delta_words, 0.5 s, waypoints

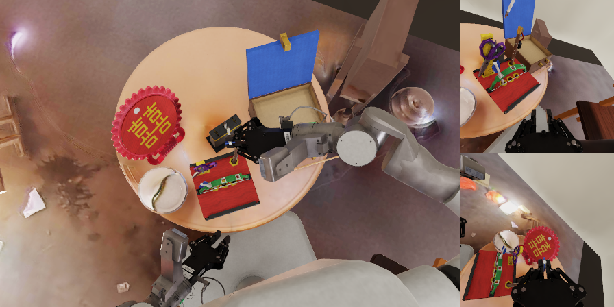R 1 817 224, -88 47 11, -17 -52 84, 5. L -18 966 35, 59 49 64, 81 -38 -45, 19. Camera 1176, 0 97 24, 100 0 0

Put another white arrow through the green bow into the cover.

R left 18 down 13 near 45 tipnear 30 cw 8 close 5 L right 0 tipaway 0 open 1
